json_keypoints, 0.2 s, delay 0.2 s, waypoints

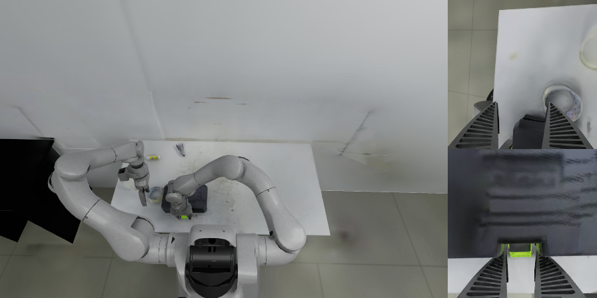R 287 183 20, 0 0 -100, 2 -100 0, 47. L 347 375 143, -24 3 -97, 97 8 -24, 79. Camera -181 -31 1353, 57 0 -82, 1 -100 1
{"right": {"points": [287.6, 183.6, 139.9, 286.8, 216.8, 19.8, 288.1, 149.5, 20.0]}, "left": {"points": [376.1, 371.6, 259.1, 394.9, 378.8, 130.8, 298.8, 370.6, 154.7]}}

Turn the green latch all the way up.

{"right": {"points": [287.3, 183.3, 140.5, 286.4, 211.8, 20.4, 287.6, 154.5, 20.5]}, "left": {"points": [375.5, 373.3, 259.1, 395.5, 378.8, 130.7, 298.4, 371.2, 154.4]}}
